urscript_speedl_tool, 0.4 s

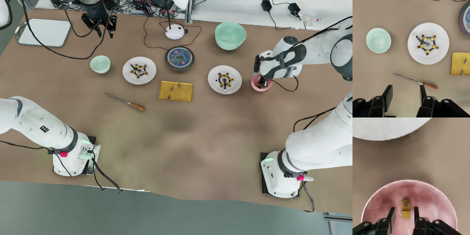R 519 1017 661, -1 100 -2, 26 2 97, 33. L -301 660 683, 0 100 0, 100 0 -7, 46. Camera 1044, 1 92 40, 100 -1 0

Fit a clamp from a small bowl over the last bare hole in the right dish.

speedl(in_tool([0.000, -0.001, 0.000, 0.00, 0.00, 0.00]), a=5) # right
rq_move(160) # right
speedl(in_tool([0.000, 0.000, 0.000, 0.00, 0.00, 0.00]), a=5) # left
rq_move(123) # left
